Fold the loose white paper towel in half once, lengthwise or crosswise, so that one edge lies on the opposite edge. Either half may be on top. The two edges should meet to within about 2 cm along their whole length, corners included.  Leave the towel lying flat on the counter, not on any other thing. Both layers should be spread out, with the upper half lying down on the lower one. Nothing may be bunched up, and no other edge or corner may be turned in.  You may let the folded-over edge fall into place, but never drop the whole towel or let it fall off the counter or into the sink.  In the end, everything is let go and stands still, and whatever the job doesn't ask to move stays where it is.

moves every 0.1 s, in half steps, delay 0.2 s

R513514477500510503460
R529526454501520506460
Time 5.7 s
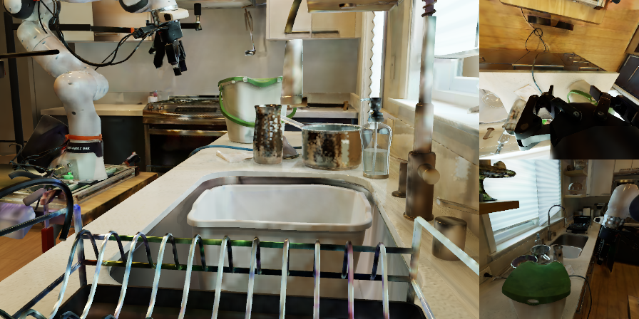C511 R450509644521597511509486599085e320446667

R543538432499530507460
R551544421501534508463
R556544414500536510472
R558544413500538510481
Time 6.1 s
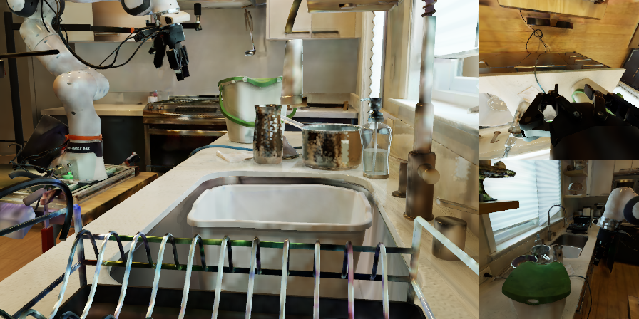C511 R453514638520597510520486597055e325444667

R558542413497538510490
R555544413497538510500
R555544413497536510500
R554546415497536510500
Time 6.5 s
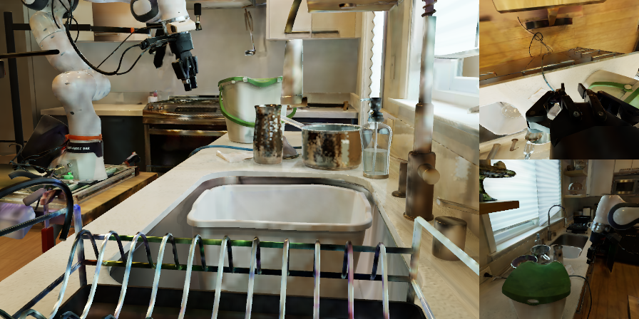C511 R461521626518598508538486591036e338439665

R555546413497536510500
R554548415497538510500
R554550415498538512500
R554552415498538512500
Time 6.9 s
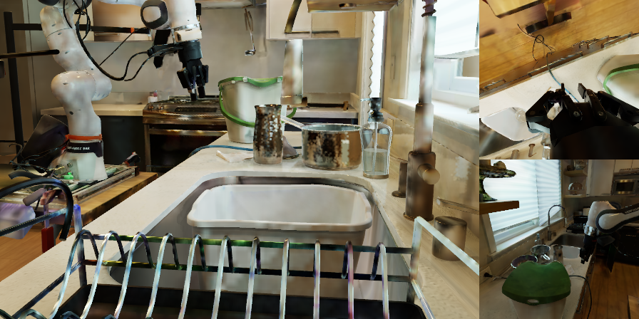C511 R467528616514599505554488583036e351436662

R555552416497536510500
R555556416497536510500
R553558419497536510500
R551560418497536510500
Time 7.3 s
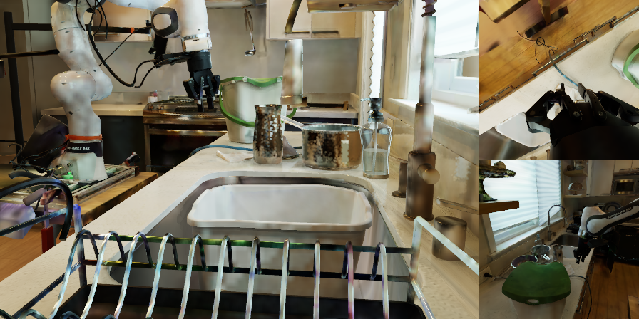C511 R474536605511599503569490572036e365436657

R550562419497538510500
R549564421497538510500
R546560427497534510500
R537546442495526509500
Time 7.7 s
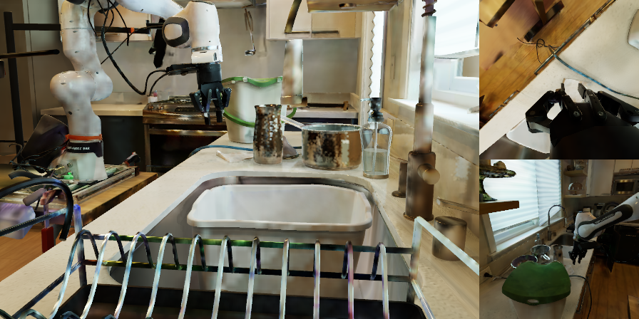C511 R480546596506600502581493558036e378439652

R532540448497522507500
R527534455495520506500
R523530459496518505500
R519526464496516505500
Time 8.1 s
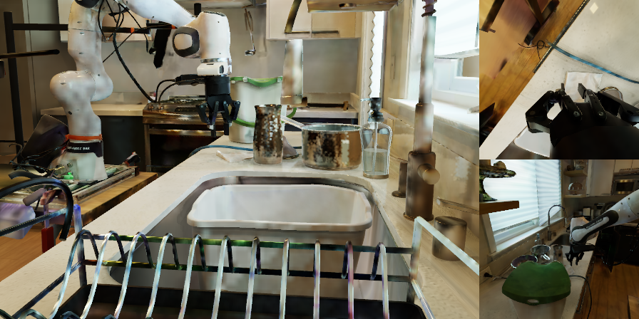C511 R485553589503600502588497548036e388442647

R515522469496514505500
R514518473497512503500
R513514474497512503500
R512514476497510503500
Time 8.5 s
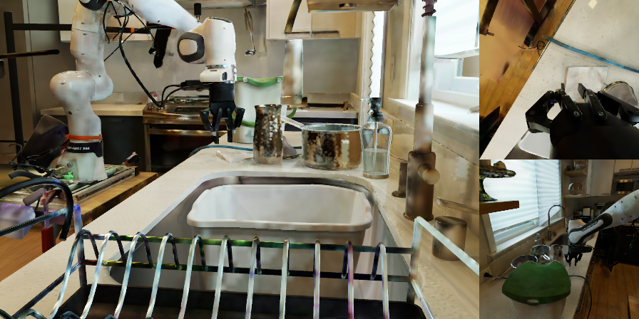C511 R487557586501600501591498542036e392445645

R510514478497510503500
R509514479497510503500
R507508482497508503500
R504504485497506500500
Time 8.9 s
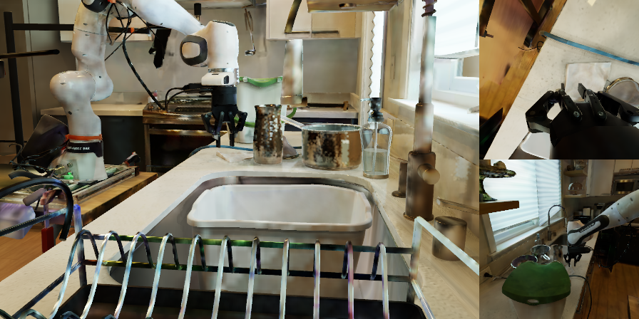C511 R488560584500600501592499539036e395446644

R503500487
R502498488
R502498491
R502498491
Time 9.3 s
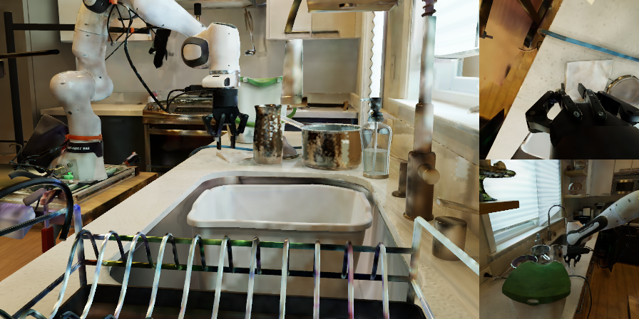C511 R488561583500600501593500538036e396447643

R501498493
R501500493
R499500494
hold
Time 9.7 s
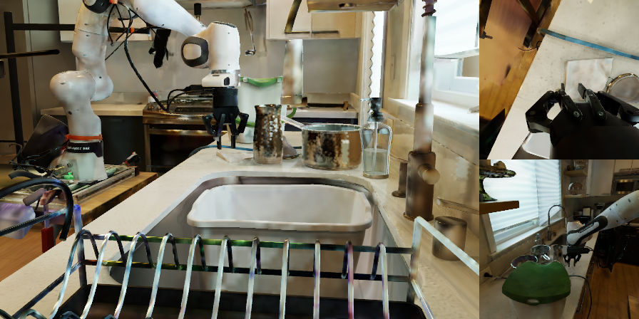C511 R488560583500600500593500536036e396447643

hold
hold
hold
R497510503
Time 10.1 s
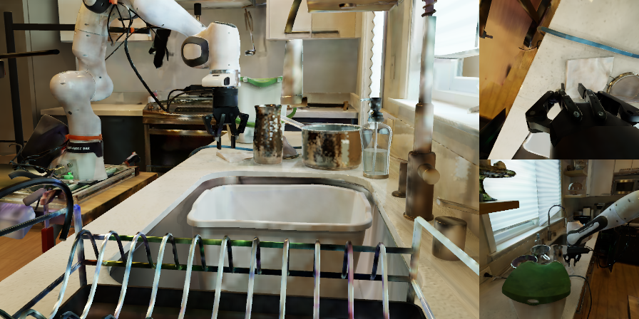C511 R488560582500600500593500536036e396447643

R495516506
R492522507
R490524510
R487524513
R487518513
R489518514
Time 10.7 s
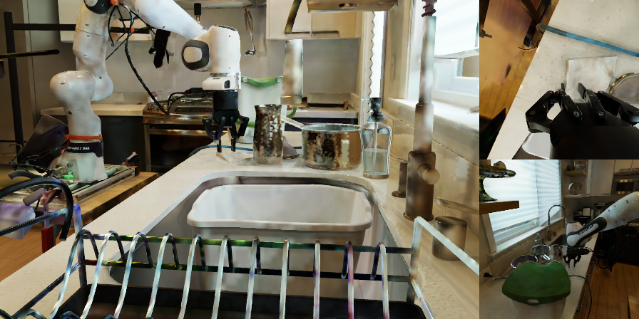C511 R488563582500600500593500536036e397448643

R490518512
R493514512
R493510512
R493508512
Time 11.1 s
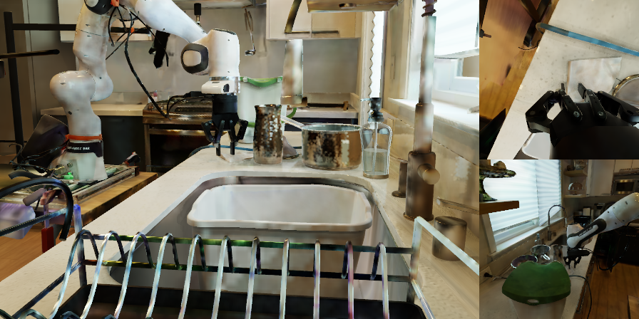C511 R488565582500600499593500536036e398448642

R493508512
R493508512
R493508512
R493508512
R493506512
R493504512
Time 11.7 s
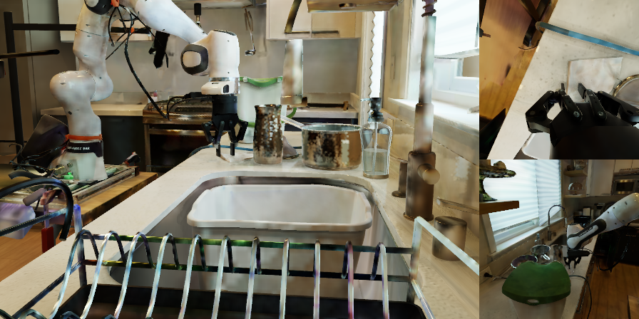C511 R488566582500600499593500536036e398448642

R493504512
R493502512
R495502509
R498500506
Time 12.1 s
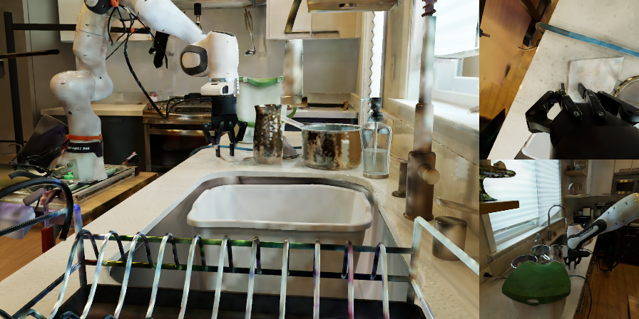C511 R487566583500600499593500536036e397448643

hold
hold
hold
hold
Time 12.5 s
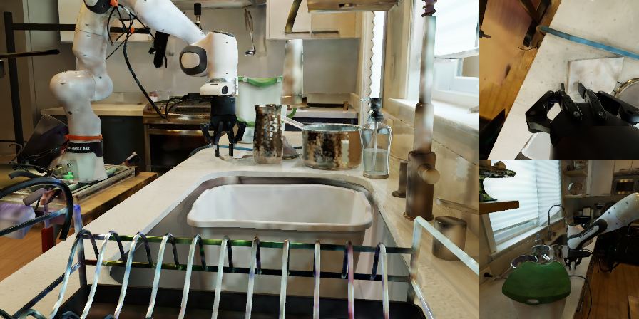C511 R487566583500600499593500537036e397447643

R502500501502500501464
R502500501502500501464
R500500500502500501468
R498502496500500503476
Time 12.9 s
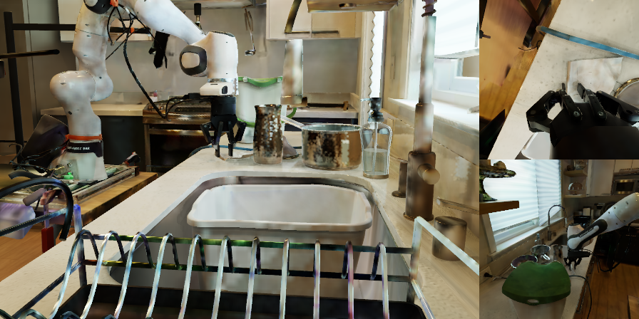C511 R487566584500600500593500536024e397447643

R498504496500500503485
R499502494500500500492
R501500496500500500492
R501500496500500500492
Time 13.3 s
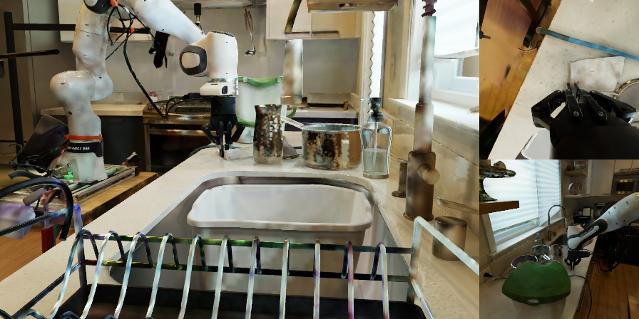C511 R487566584500600500593500536009e397447643

R501500496
R501500496
R501500496
R501500496
R492458491
R482416488
R462380480
R449352474
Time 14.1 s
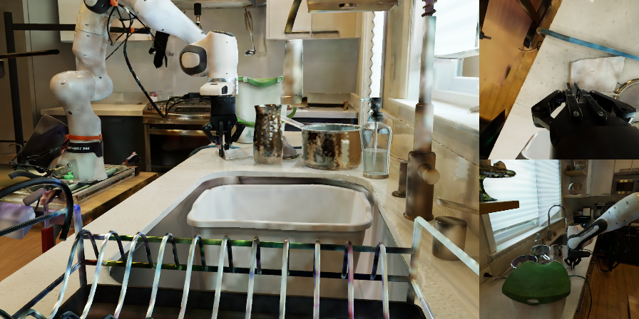C511 R486565584499600501593501536009e395446643

R426348468
R408358464496496499492
R428400475496494499492
R453440488496494499492
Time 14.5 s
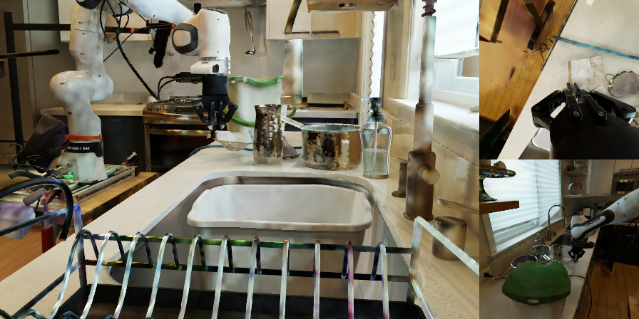C511 R478546579499600502594500534009e387443645

R476472501496494499492
R487488503496494499492
R490490502494494501492
R494486501494494498492
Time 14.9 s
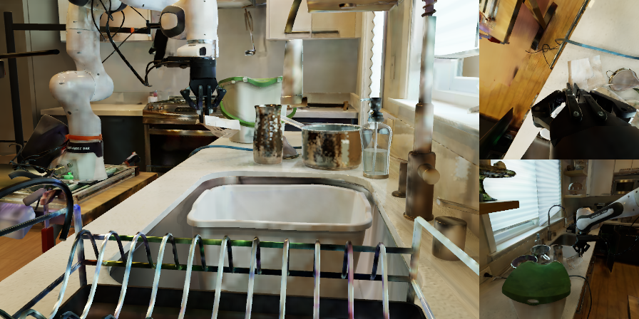C511 R473541577499600503594500534009e381440647

R496484502494496498492
R497486503
R500492503
hold
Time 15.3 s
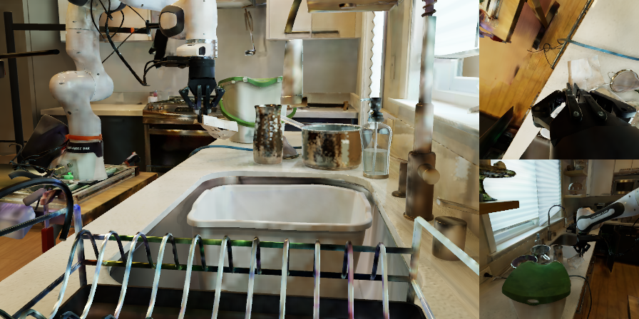C511 R472539577499600501593501536009e381440647

R503502500
R504504498
R504504498
R503502497
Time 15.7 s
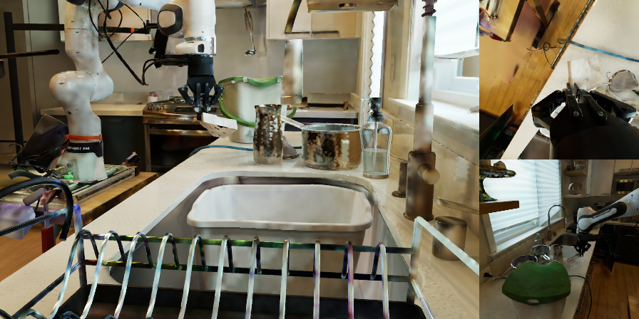C511 R471539578500600500593500537009e379439648

R503500497
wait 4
R503498500515504504492
R503494500529506508492
R503490500544508512492
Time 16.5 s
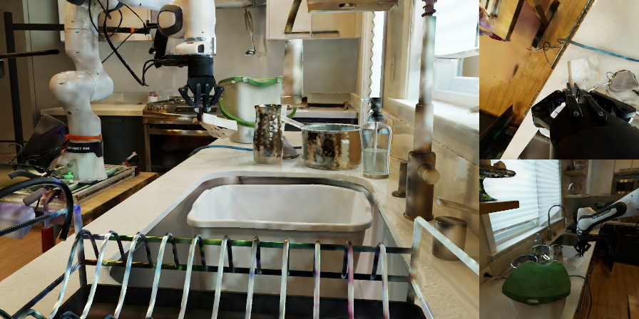C511 R471539578500600500593500537009e380440647

R507488495551508513492
R510488490554508513492
R515490491554506513492
R518488494554506513492
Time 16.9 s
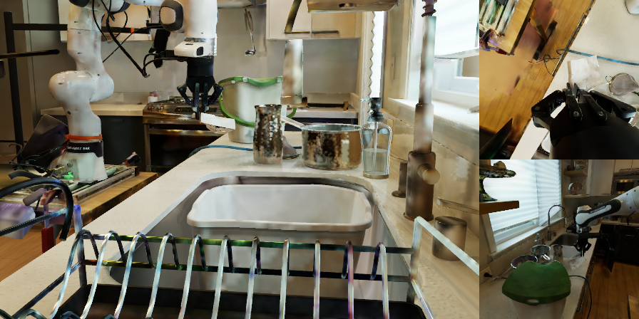C511 R470537579494598521595499531009e386443643

R519488495555504511492
R519486495554504510492
R518484494554504510492
R518484494554504510492
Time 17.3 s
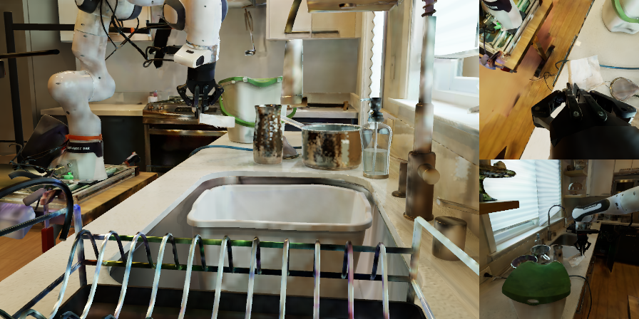C511 R469536580489589545597500525009e396450633

R518482494555506508492
R519484492555506508492
R519482492554506510492
R519482492554506510492
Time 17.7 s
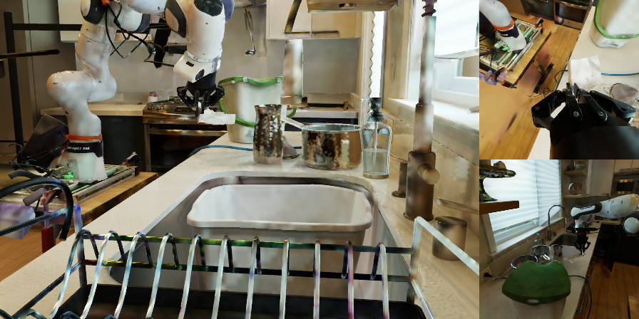C511 R469534580486573566598500521009e403462621

R518482494554506510492
R515486491539504506492
R512490489523500503492
R511488493511498499492
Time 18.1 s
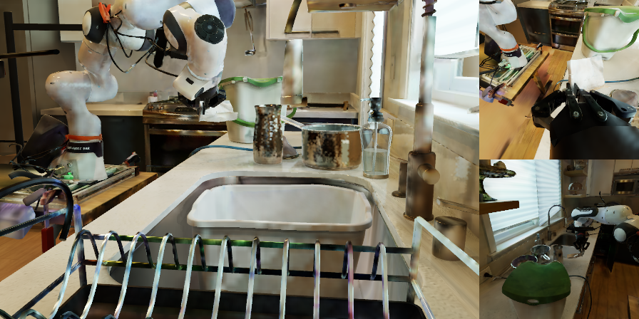C511 R470533581486554583599501516009e407476610

R510482500507498498492
R509480505505498497492
R506480505505498497492
R504488501
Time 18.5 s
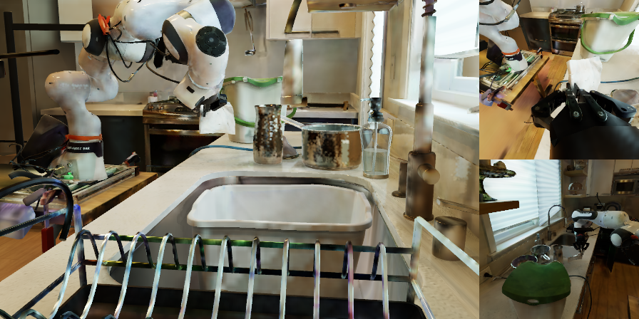C511 R471533580485552584599502517009e408483606

R503494500
hold
hold
hold
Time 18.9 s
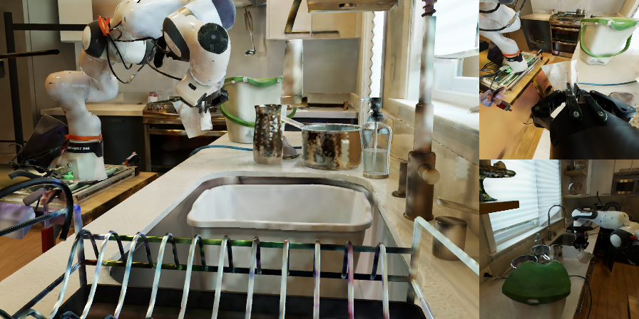C511 R472531580485550585599500517009e408484605

hold
hold
hold
hold
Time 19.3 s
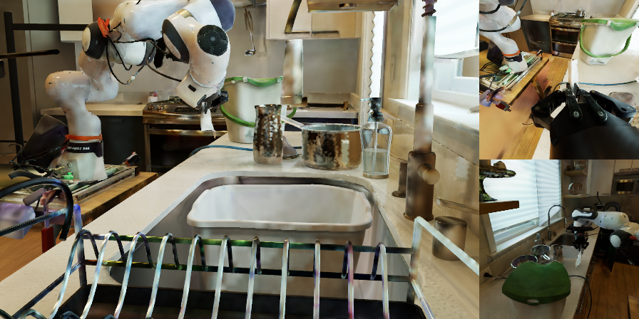C511 R472532580485550585599500517009e408485605

hold
hold
hold
hold
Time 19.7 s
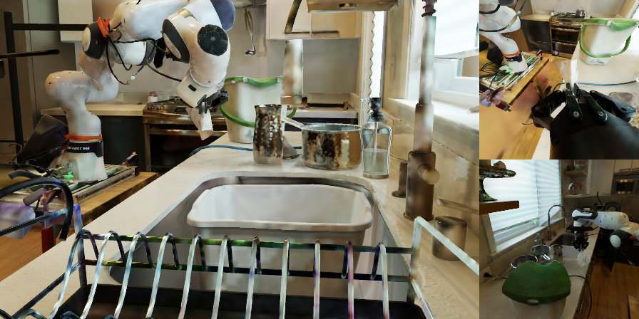C511 R472532580485550585599500517009e408485605

hold
hold
hold
hold
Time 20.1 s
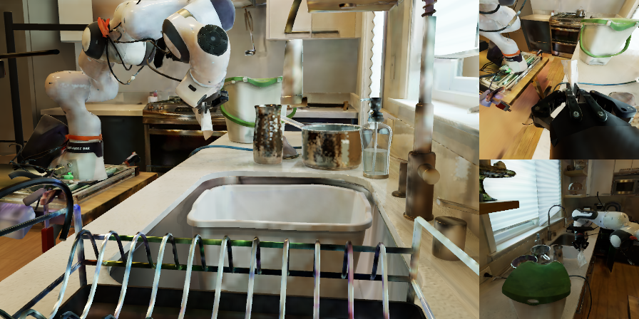C511 R472532580485550585599500517009e408485605

hold
hold
hold
hold
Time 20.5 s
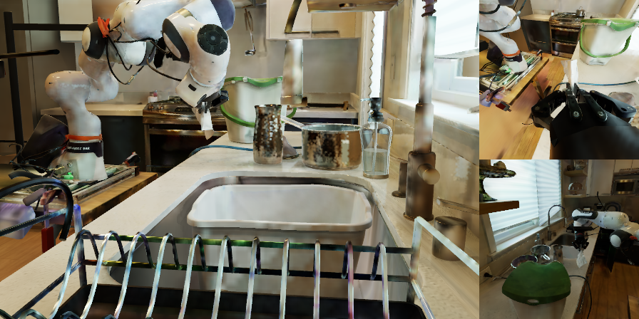C511 R472531580485550585599500517009e408485605

hold
hold
hold
hold
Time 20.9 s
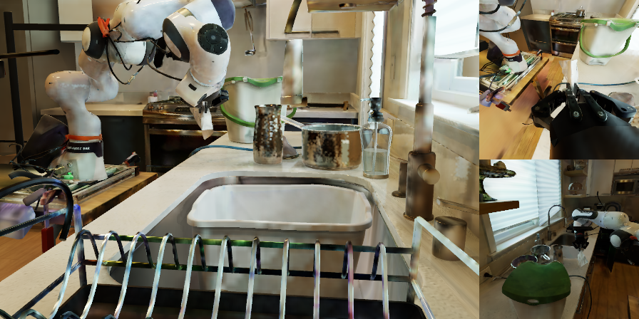C511 R472531580485550585599500517009e408484605

hold
hold
hold
hold
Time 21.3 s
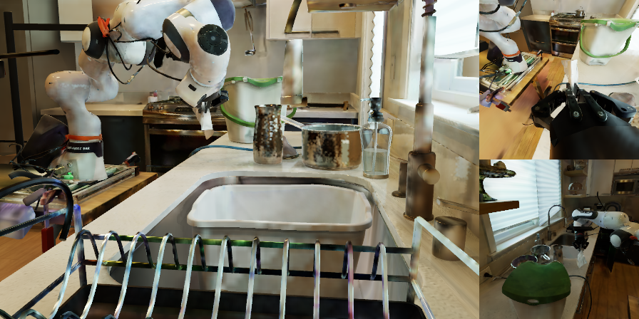C511 R472531580485550585599500517009e408484605

hold
hold
hold
R500504497
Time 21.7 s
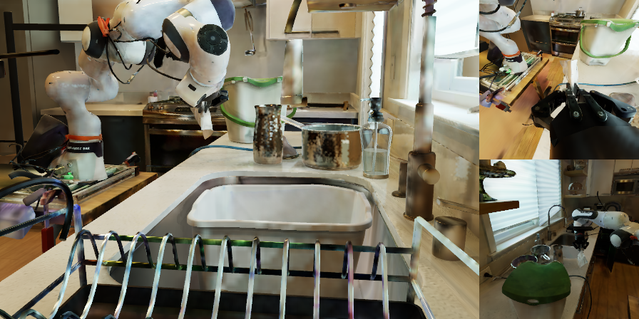C511 R471531580485550586599500517009e408483606

R500504497
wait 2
R500504497485498496492
R501504496471496492492
R498502499459492487492
R495494506454488486492
R491492511454488486492
R487494513454488486492
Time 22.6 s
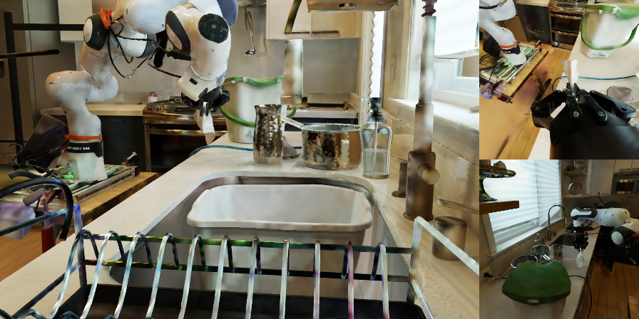C511 R473533577486565575598500519009e407474612

R484502513456488485492
R484506513456488485492
R483510515456488485492
R486512514456488485492
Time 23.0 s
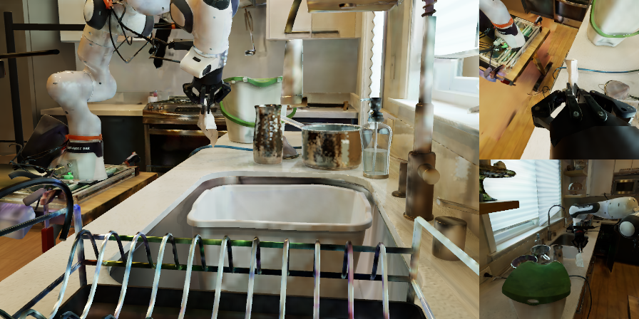C511 R474533577487582555597499524009e403460625

R486514514454488483492
R487514513453488485492
R490516512453488485492
R491516511454490486492
